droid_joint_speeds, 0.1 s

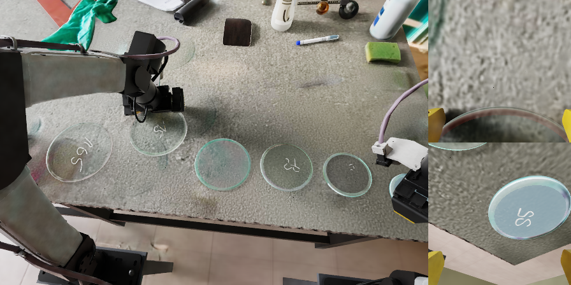R joints -11 86 55 -66 15 -58, 201 -359 68, -17 -22 -96, 75 -66 2, 94. L joints -11 108 63 -25 -8 -20, 398 225 14, 37 7 -93, 18 -98 -1, 94. Camera 30 8 556, 45 9 -89, 11 -99 -4

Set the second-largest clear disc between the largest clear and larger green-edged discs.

[-0.31, 0.10, -0.01, 0.04, -0.01, 0.01, 0.00, -0.04, -0.13, -0.17, 0.03, 0.01, 0.05, 0.00]
